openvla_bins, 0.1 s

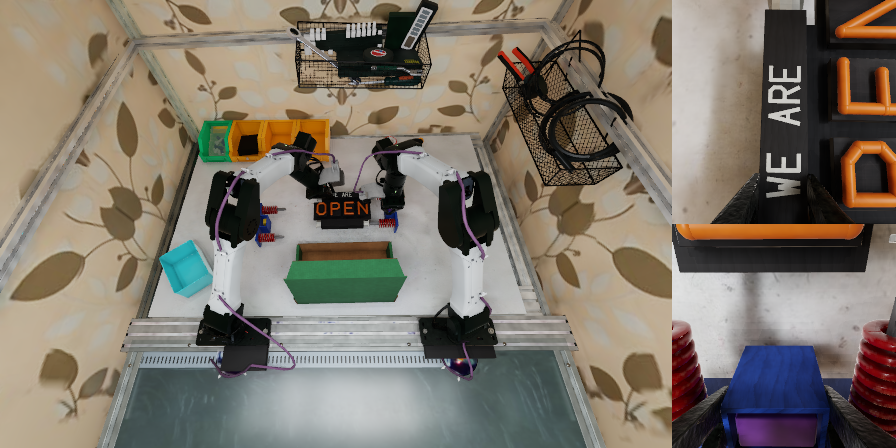R 171 -56 911, 3 49 87, -1 -87 49, 44. L -16 -100 938, 61 38 70, 1 88 -48, 24. Camera 840, -4 -48 -87

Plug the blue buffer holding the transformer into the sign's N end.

123 128 128 128 128 128 0 128 128 128 128 128 128 0
